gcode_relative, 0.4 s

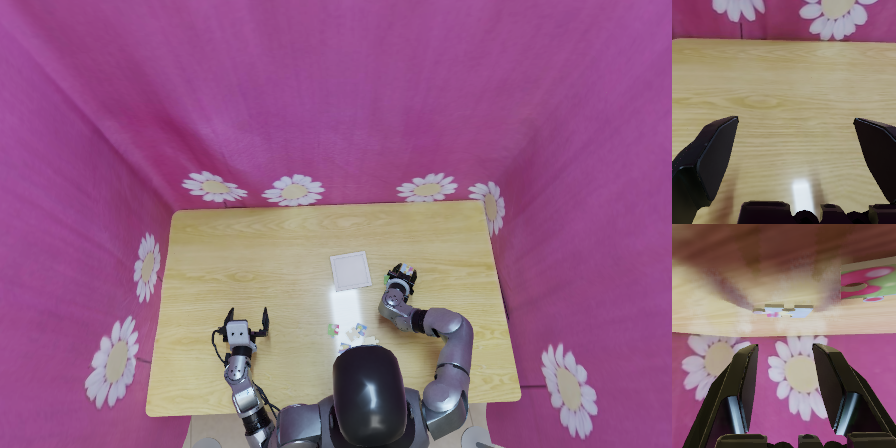R 367 -172 33, 70 -46 -55, 55 84 0, 37. L 271 278 99, 94 -9 -31, -9 -100 2, 82. Camera 53 55 1151, 39 -3 -92, -9 -100 -1

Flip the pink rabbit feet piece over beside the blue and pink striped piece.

T1 G91 G1 X-0.3 Y0.2 Z6.1 A0.7 B0.5 C-0.2 S35.9
